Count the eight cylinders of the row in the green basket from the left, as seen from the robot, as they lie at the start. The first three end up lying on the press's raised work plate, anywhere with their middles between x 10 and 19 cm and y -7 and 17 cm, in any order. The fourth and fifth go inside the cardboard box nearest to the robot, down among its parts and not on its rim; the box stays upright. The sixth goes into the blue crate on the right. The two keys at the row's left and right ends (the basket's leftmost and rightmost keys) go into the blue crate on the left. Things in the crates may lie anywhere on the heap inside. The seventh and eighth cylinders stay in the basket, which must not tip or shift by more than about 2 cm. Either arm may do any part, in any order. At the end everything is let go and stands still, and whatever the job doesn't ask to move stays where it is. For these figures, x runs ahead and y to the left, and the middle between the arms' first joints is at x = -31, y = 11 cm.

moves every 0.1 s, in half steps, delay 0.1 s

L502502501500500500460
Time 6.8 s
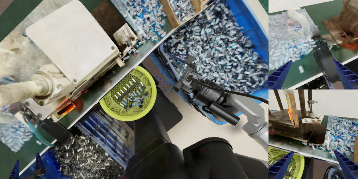C600 R528653252419529550552498585104e619590175 L375654147471557577593498536104e451625064

L502502501500500500460
L502502501500500500460
L502502501500500500462
L502502501500500500474
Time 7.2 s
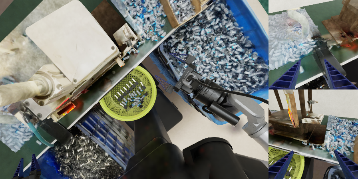C600 R528653252419529550552498585104e619590175 L375654147471557577593498536051e452625064

L500500500500500500489
hold
hold
hold
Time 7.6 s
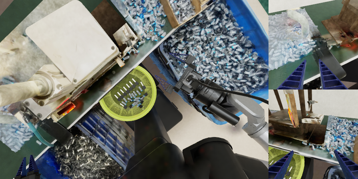C600 R528653252419529550552498585104e619590175 L375654147471557577593498536033e451623063

L516502515496508505500e498490493
L565510550489530514500e490462474
L641526589483558519500e479430459
L721546597483576515500e471410455
L767550572489578501500e471404462
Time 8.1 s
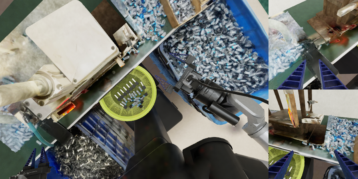C600 R528653252419529550552498585104e619590175 L394657159486561578599511509033e449616059

L757538534496564489500e474416475
L678518508500540487500e483444487
L578506497499516492500e494476495
L517500498
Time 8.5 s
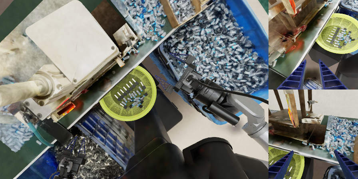C600 R528653252419529550552498585104e619590175 L436663166518563576596507471033e444601054

hold
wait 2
L503502500e500504500
L508510503498498496500e499512504
L515520509496496489500e498524509
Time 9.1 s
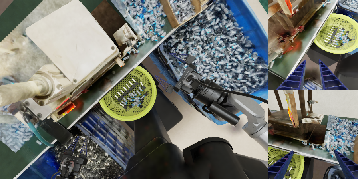C600 R528653252419529550552498585104e619590175 L438664166520563575595505471033e444602054

L525530514495496484500e495538516
L532540517492496481500e496548522
L544548521489496479500e492556530
L556552528487496475500e488562539
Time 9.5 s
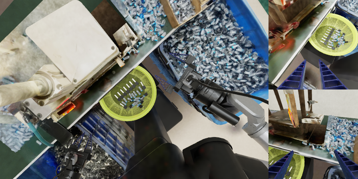C600 R528653252419529550552498585104e619590175 L443671169525564572596492474033e443609058

L568556532484498472500e485566549
L578558537481502475500e482568559
L586558539479504479500e479568570
L596556536475506480500e477564579
